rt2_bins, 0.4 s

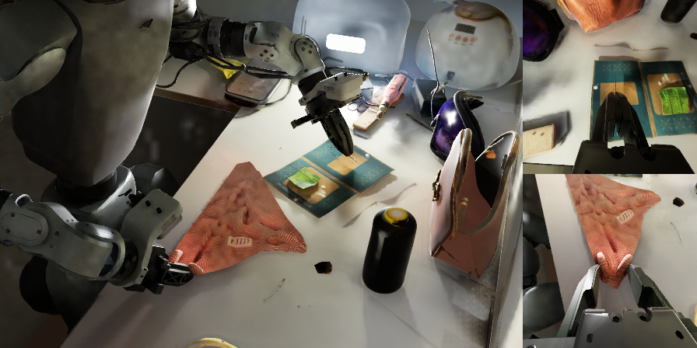R 137 -113 10, 23 67 -70, 95 -32 1, 36. L 261 219 19, 66 -39 -65, -50 -87 2, 2. Camera 478 -605 638, -32 72 -62, 91 41 0

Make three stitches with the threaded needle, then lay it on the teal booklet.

0 128 128 128 128 128 128 255 128 127 124 128 128 128 255
